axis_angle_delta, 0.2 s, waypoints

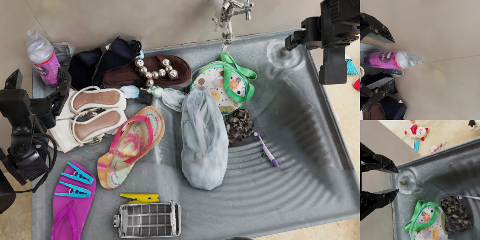R 567 -423 106, 37 -10 -92, 17 99 -4, 43. L 585 258 145, 98 -1 -21, -4 -99 -14, 88. Camera 155 -17 769, 36 -6 -93, -18 -98 0

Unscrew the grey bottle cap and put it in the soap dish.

right position: -0.1 0.1 0.5; rotation: 0.74 -0.67 0.10 0.3; gripper: 4.4
left position: 0.0 0.0 0.0; gripper: 8.7
